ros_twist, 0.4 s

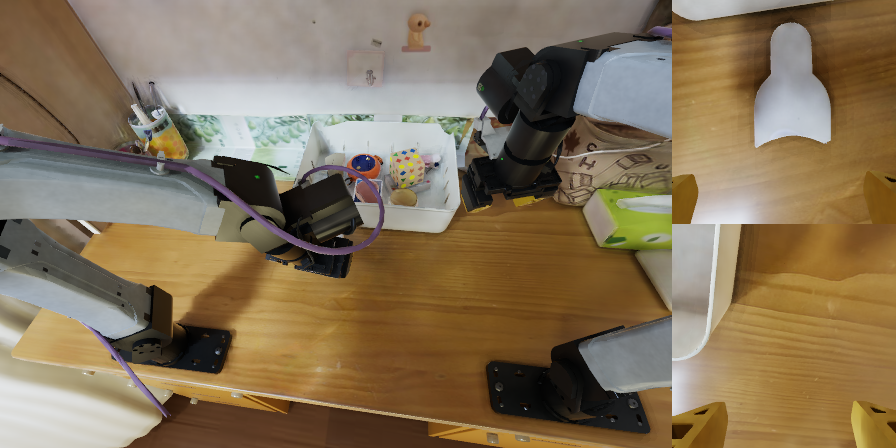R 259 -222 126, 15 -5 -99, 20 -98 8, 59. L 165 75 71, 38 -6 -92, -15 -99 1, 80. Camera -103 -35 543, 57 14 -81, 13 -99 -8

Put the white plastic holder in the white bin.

right_twist: {linear: {x: 0.000, y: 0.000, z: 0.000}, angular: {x: 0.00, y: 0.00, z: 0.01}}
right_gripper: {position: 0.060}
left_twist: {linear: {x: 0.000, y: -0.001, z: 0.000}, angular: {x: 0.00, y: 0.00, z: 0.00}}
left_gripper: {position: 0.081}
